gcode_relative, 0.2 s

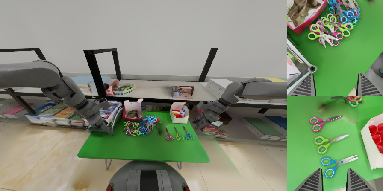R 440 -367 138, 8 30 -95, 97 -26 0, 47. L 369 255 200, 18 -21 -96, -76 -64 0, 82. Base. Camera 41 25 658, 84 1 -54, 0 -100 0

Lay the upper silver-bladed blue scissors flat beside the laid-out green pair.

M2
